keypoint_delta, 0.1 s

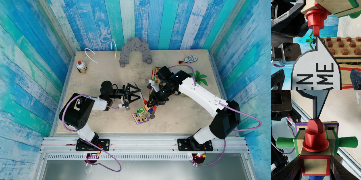R 65 750 328, -61 75 -28, 66 66 36, 31. L 0 763 406, 100 -1 -3, 1 100 -1, 87. Camera 943, -2 87 49, 100 2 0

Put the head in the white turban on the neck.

R500500500521520510480480488 L500500500500504500500495500
